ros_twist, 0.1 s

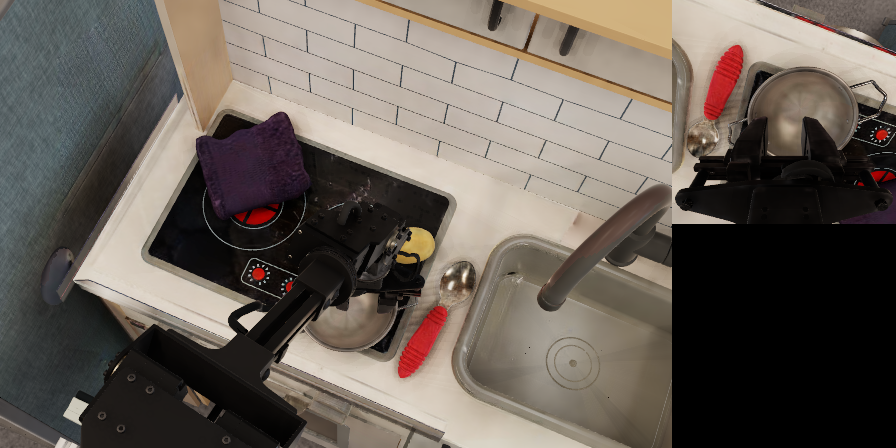R 272 -34 59, 1 0 -100, -36 93 0, 29. Camera 29 -121 847, 35 17 -92, 43 -90 0

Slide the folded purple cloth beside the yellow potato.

twist: {linear: {x: 0.009, y: 0.025, z: 0.006}, angular: {x: 0.00, y: 0.02, z: 0.05}}
gripper: {position: 0.031}
